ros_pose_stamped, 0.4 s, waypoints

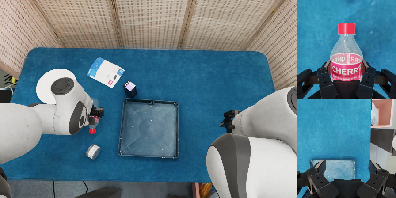R 331 -242 301, 1 0 -100, -100 -2 -1, 85. L 431 272 48, -1 0 -100, -20 98 0, 55. Camera 216 -14 875, 37 4 -93, 10 -99 0
right_pose: {position: {x: 0.3314, y: -0.2418, z: 0.3012}, orientation: {x: -0.714, y: 0.701, z: -0.002, w: 0.003}}
right_gripper: {position: 0.0850}
left_pose: {position: {x: 0.4311, y: 0.2723, z: 0.0477}, orientation: {x: 0.099, y: -0.995, z: 0.000, w: 0.003}}
left_gripper: {position: 0.0554}

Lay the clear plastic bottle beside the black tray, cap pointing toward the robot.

left_pose: {position: {x: 0.4363, y: 0.2727, z: 0.0340}, orientation: {x: 0.099, y: -0.995, z: 0.000, w: 0.003}}
left_gripper: {position: 0.0158}
